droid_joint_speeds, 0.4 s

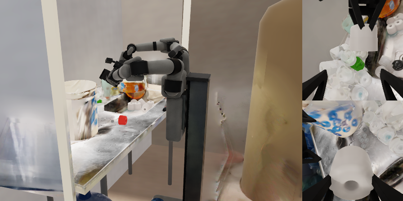R joints -87 63 -71 -92 98 51 -43, 484 -126 235, 14 81 -57, 60 -53 -60, 44. L joints -96 59 -91 -117 53 -7 -9, 469 -20 255, 47 -81 -35, -82 -25 -52, 74. Torso joints 609. Base. Camera -337 1697 796, 28 -90 -34, -96 -30 0

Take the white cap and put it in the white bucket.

[0.00, 0.00, 0.00, 0.00, 0.00, 0.00, 0.00, 0.65, 0.18, -0.07, 0.04, -0.08, -0.18, -0.02, 0.21, 0.09, 0.000, 0.000, 0.000, 0.000]
